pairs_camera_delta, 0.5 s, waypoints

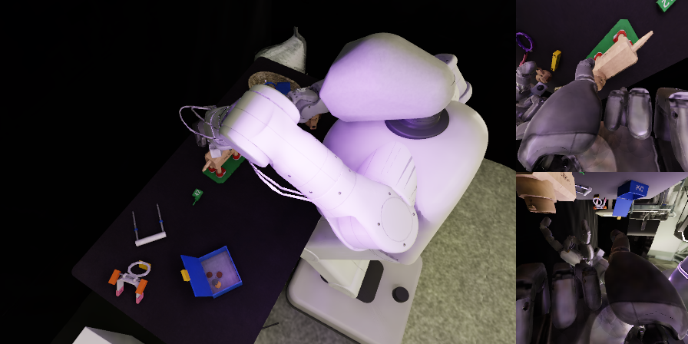R -18 -139 1050, -69 72 5, 65 60 46, 80, tips -61 -49 201, -59 -145 201, -25 -77 96, -5 -81 91, 14 -87 80. L -136 -96 1068, 3 53 85, -81 -48 33, 80, tips -54 50 200, -54 144 199, -22 72 103, -2 75 100, 16 82 87. Camera 1045, 0 -51 -86

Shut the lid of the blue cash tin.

R: position x=+0 y=+0 z=+0 rotation rx=+0.0 ry=+0.0 rz=-0.1 grip=+3 thumb thumb_x=+0 thumb_y=+0 thumb_z=+0 index index_x=+0 index_y=+0 index_z=+0 middle middle_x=+0 middle_y=+0 middle_z=+0 | L: position x=-11 y=+4 z=-60 rotation rx=+5.0 ry=+7.2 rz=-5.2 grip=-3 thumb thumb_x=+0 thumb_y=+0 thumb_z=+0 index index_x=+0 index_y=+0 index_z=+0
